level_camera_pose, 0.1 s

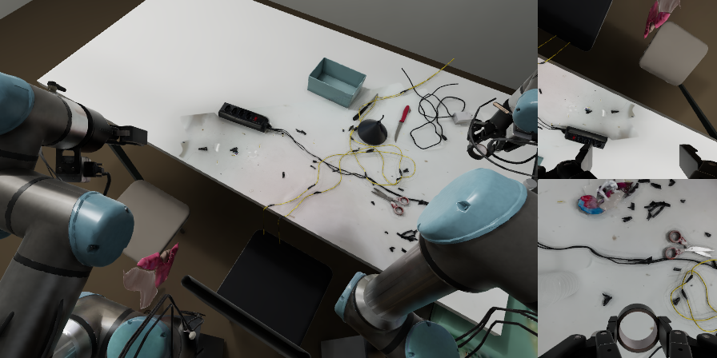R 606 707 493, 1 100 -1, -92 1 38, 45. L -300 526 383, 2 88 48, -100 1 3, 88. Camera 952, 1 87 49, 100 -2 0
R651677373501600499408501538045 L425631346502588548400501503088

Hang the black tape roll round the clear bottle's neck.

R678676365500600499409500542005
